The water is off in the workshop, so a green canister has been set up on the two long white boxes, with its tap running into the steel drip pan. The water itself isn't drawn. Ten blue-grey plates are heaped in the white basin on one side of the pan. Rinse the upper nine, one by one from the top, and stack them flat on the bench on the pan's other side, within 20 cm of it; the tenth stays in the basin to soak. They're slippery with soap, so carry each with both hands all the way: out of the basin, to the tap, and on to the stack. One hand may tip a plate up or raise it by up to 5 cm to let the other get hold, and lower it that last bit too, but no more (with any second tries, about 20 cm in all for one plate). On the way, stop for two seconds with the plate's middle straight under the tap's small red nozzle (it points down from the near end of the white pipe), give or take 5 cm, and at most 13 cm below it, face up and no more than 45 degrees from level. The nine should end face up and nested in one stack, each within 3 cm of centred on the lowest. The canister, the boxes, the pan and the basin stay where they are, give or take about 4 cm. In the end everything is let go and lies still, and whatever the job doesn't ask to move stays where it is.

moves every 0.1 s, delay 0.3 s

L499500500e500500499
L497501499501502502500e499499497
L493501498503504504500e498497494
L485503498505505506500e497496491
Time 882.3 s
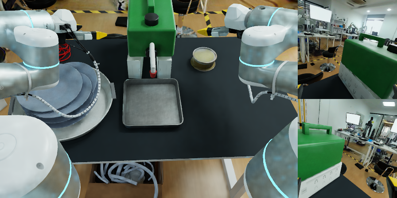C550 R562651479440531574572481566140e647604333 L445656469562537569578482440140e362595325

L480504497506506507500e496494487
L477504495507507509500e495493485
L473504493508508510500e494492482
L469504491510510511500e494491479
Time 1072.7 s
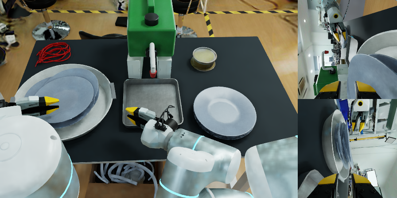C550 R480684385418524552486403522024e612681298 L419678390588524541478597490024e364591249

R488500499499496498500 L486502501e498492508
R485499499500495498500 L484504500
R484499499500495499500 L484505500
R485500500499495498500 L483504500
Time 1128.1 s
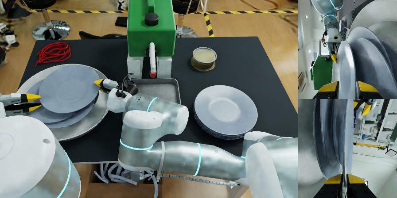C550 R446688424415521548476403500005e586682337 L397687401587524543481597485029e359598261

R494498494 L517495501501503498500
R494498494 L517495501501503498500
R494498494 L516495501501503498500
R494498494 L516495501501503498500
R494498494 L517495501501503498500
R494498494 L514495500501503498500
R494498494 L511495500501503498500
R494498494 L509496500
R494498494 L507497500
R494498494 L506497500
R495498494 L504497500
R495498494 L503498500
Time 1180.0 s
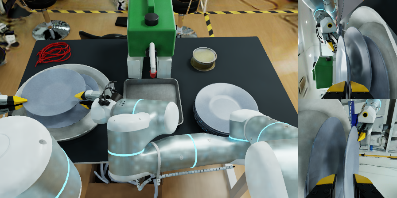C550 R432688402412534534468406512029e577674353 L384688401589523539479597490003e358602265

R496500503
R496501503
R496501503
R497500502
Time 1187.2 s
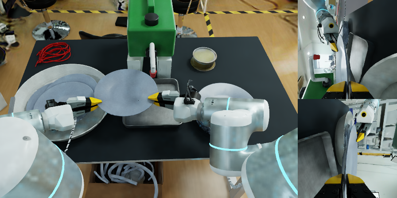C550 R501686402409530530472405510004e647634315 L456686398587524544480597488003e361617259

R520500502 L521499497
R520501502 L521499497
R519501502 L521499497
R519501502 L520499497500500500497
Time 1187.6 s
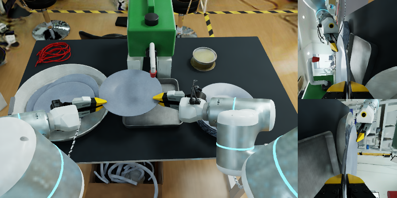C550 R506686402409530529471405510004e650629311 L461686398587524544480597487003e361619260

R519501502500500500498 L520499497
R515501502 L517499497
R514501502 L515499497
R514501502 L515498497
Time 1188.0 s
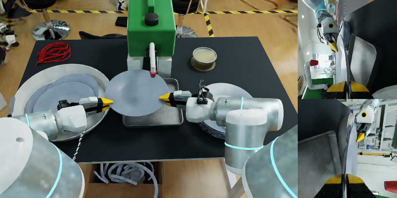C550 R511686402409530528471405510004e652623307 L467686398586524544479597487003e361623263

R515501502 L516498497
R514501502 L515499497
R513501502 L514499497
R512501502 L513498498
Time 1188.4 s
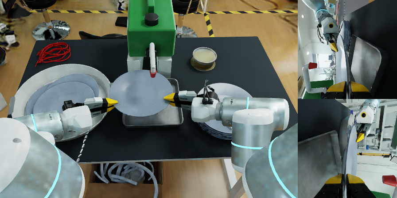C550 R516686402409530528472405510004e654619303 L471686398586524545479597487003e361626265

R511501502 L512498498
R511500503 L512498497
R510501502 L511498497
R509501502 L510498497
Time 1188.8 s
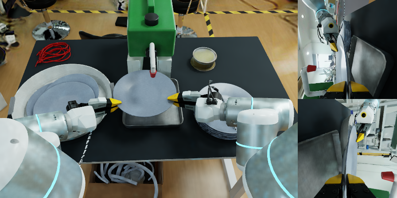C550 R519686402409530528472405510003e654616301 L474686397586524545479597487003e361628267

R509501502 L509499498
R509501503 L510498498
R509501503 L510498498500500499497
R508501502 L509498497
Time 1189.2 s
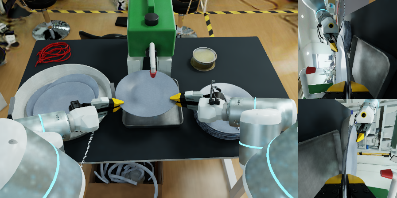C550 R521686402409530528472405510003e655615299 L476686397586524545479597487003e362629268

R508501502 L509498497
R508501502 L509498497
R509501502 L509498497
R509500502 L510498497
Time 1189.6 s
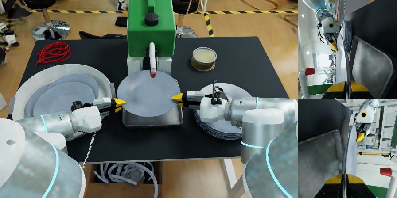C550 R523686402409530528472405510003e655613298 L478686397586524545480597487003e362631269

R509500502 L509498498
R508501502 L509498498
R506501502 L507498498
R505501502 L506498498
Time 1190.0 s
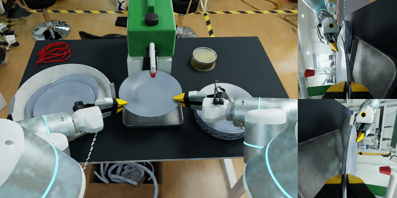C550 R524686402409530528472405510003e655612297 L480686397586524545480597487003e362632270

R504500502 L505498498
R504500502 L505498497
R504500502 L505498497
R504500502 L504498498
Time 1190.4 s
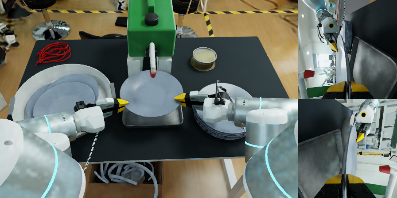C550 R525686402409530528472405510003e656611297 L481686397586524545480597487003e362633270

R504500502 L504498498
R503501502 L504498498
R503501502 L504498498
R503501501 L504498498
R502501501 L503498498
R502501501 L503499498
R502501501 L502499498
R501501501 L502499499
L502499499
L502499499
L502499499
L502499499
L502499499
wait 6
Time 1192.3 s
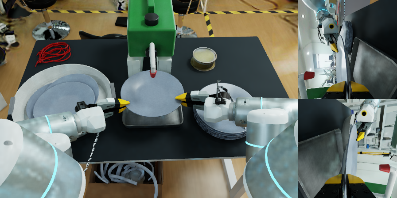C550 R526686402409530529471405510004e656611296 L481686397586524545480597487003e362633271

hold
hold
hold
hold
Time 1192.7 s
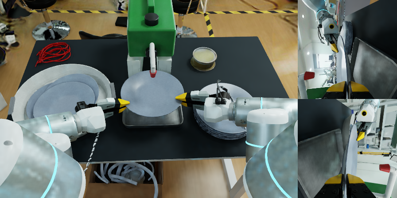C550 R526686403409531529471405510004e656611296 L481686397586524545480597487003e362633271

hold
hold
hold
hold
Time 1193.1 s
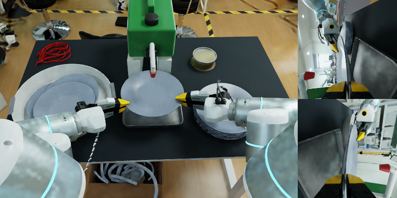C550 R526686403409531529471405510004e656611296 L482686397586524545480597487003e362633271

hold
hold
hold
hold
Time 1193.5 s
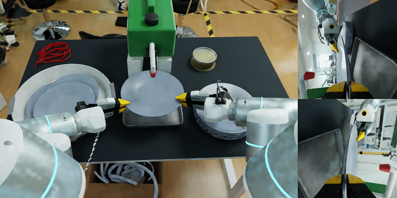C550 R526686403409531529471405510004e656611296 L482686397586524545480597487003e362633271

hold
hold
hold
hold
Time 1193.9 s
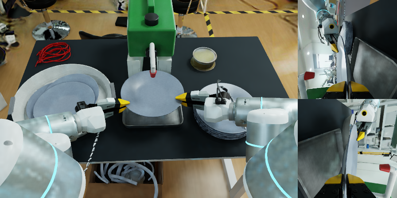C550 R526686403409531529471405510004e656611296 L482686397586524545480597487003e362633271

R506500499 L505500499
R512500498 L511499498
R516500498 L516499497
R516500498499499500498 L516500498
R516500498 L516500498
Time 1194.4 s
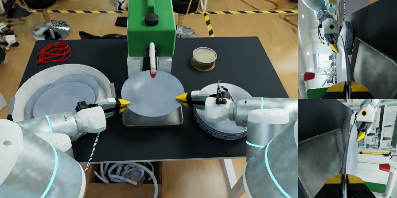C550 R527686402409530529471405510004e656610295 L483686397586524545480597487003e363634271

R516500497 L516500498
R515500497 L516500498
R516500497 L516500498500499500497
R511500497 L511500498
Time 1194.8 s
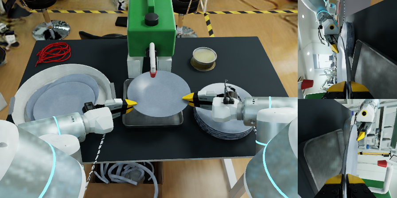C550 R533686402409531528471405510004e656604292 L489685396586523545480597487003e364639275

R511500497 L511501498
R512500497 L512501498
R514500497501499501497 L515501498
R515500497 L515501498499499501497
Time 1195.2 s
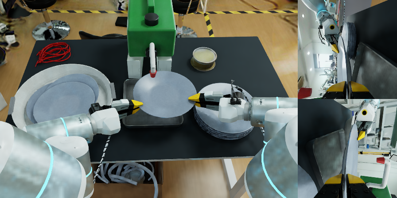C550 R539686402409531528471405510004e657600289 L494685395586523546480597487003e365643279

R515500497 L515501498
R515499497 L516501497
R515499497 L515502498
R515500497500499500498 L515502498
